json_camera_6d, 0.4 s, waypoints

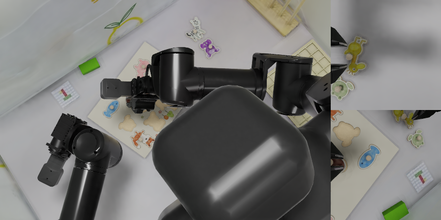R -97 -27 1194, -38 15 91, -2 -99 15, 11. L -238 92 1182, 0 15 99, -90 -44 7, 26. Camera 1236, 0 -16 -99
{"right": {"position": [-0.097, -0.027, 1.194], "rotation": [-0.924, -0.035, -0.381, -0.025, -0.988, 0.151], "gripper": 0.011}, "left": {"position": [-0.238, 0.092, 1.182], "rotation": [-0.442, 0.886, -0.138, -0.897, -0.437, 0.066], "gripper": 0.026}}

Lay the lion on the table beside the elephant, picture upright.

{"right": {"position": [-0.047, -0.046, 1.193], "rotation": [-0.813, 0.378, -0.443, -0.477, -0.868, 0.136], "gripper": 0.000}, "left": {"position": [-0.202, 0.058, 1.180], "rotation": [-0.776, 0.606, -0.174, -0.628, -0.770, 0.118], "gripper": 0.028}}
